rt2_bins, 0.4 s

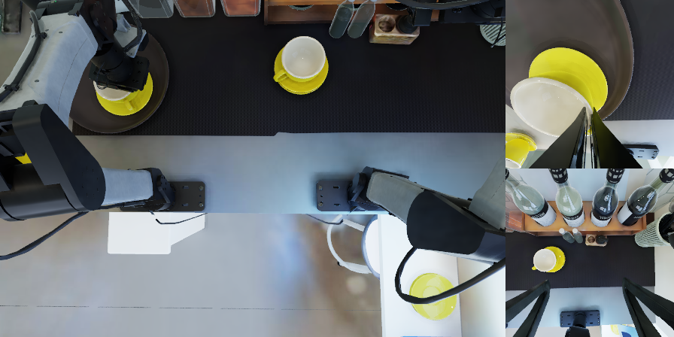R 273 -273 585, 44 1 -90, 0 -100 -1, 98. L 246 284 360, -1 12 -99, -18 -98 -12, 8. Camera -4 -5 997, 10 3 -99, 0 -100 -3

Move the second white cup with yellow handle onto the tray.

0 128 128 128 128 128 128 0 129 128 155 129 127 127 255
